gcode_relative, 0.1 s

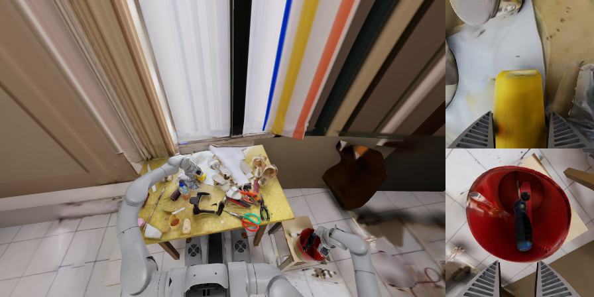R 220 -642 3, 29 -24 -93, 64 77 0, 45. L 701 110 37, 33 -16 -93, -77 53 -36, 66. Camera -77 -61 1121, 69 -3 -72, -6 -100 -3

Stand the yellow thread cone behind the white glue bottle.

T1 G91 G1 X0.0 Y0.0 Z0.0 A0.0 B0.0 C0.0 S45.6
T2 G91 G1 X-0.4 Y0.0 Z-1.1 A3.6 B-0.9 C0.9 S67.1
